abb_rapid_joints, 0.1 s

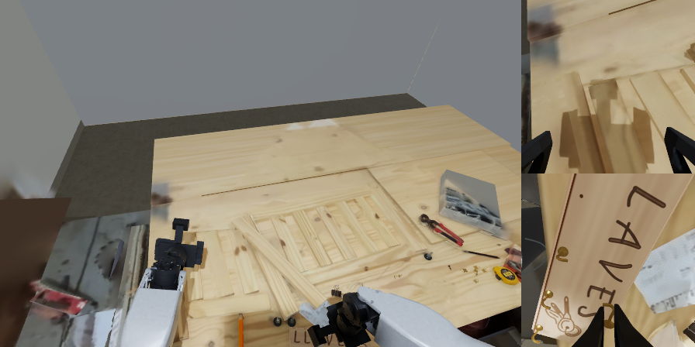R joints -14 -49 55 108 42 -31 73, 367 -188 61, 0 0 -100, 95 31 0, 8. L joints -6 8 -1 -98 0 41 0, 599 275 138, 79 6 -61, -2 -99 -13, 89. Torso joints -100. Base. Camera 155 60 866, 73 -3 -68, -1 -100 3
T_ROB_R: MoveAbsJ [-14.2,-48.8,55.3,107.5,42.3,-30.9,73.3], vmax, fine, tool0;
T_ROB_R: g_MoveTo 8.1;
T_ROB_L: MoveAbsJ [-5.6,7.9,-0.6,-98.4,-0.2,40.7,0.1], vmax, fine, tool0;
T_ROB_L: g_MoveTo 89.3;
Set_torso [-100.0];
Set_base [0.0,0.0,0.0];

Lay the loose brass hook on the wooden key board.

T_ROB_R: MoveAbsJ [-14.4,-45.2,57.1,106.4,44.3,-32.7,73.4], vmax, fine, tool0;
T_ROB_R: g_MoveTo 0.0;
